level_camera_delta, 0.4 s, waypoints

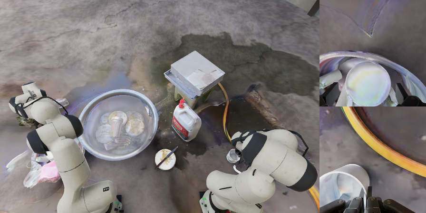R 544 1223 396, -5 100 1, 100 5 -8, 5. L -736 1136 539, 12 89 -44, 78 19 59, 88. Camera 1282, 0 84 55, 100 0 0

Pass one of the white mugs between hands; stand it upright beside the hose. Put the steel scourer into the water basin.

R500500500500500500531 L500500499500500500501
